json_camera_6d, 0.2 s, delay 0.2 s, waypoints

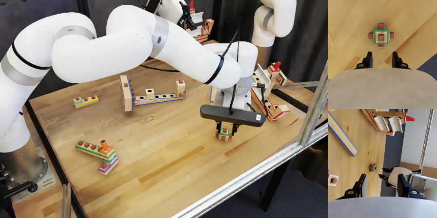R 98 -295 1033, 57 81 -14, 39 -41 -82, 48. L 209 69 899, 0 77 64, 97 16 -18, 39. Camera 700, 0 -77 -64
{"right": {"position": [0.098, -0.295, 1.033], "rotation": [0.722, -0.420, 0.549, 0.386, -0.413, -0.825], "gripper": 0.048}, "left": {"position": [0.209, 0.069, 0.899], "rotation": [0.243, -0.622, 0.745, 0.970, 0.157, -0.185], "gripper": 0.039}}

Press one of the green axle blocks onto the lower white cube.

{"right": {"position": [0.055, -0.303, 1.050], "rotation": [0.750, -0.439, 0.494, 0.313, -0.422, -0.851], "gripper": 0.050}, "left": {"position": [0.206, 0.075, 0.904], "rotation": [0.243, -0.619, 0.746, 0.970, 0.162, -0.182], "gripper": 0.038}}
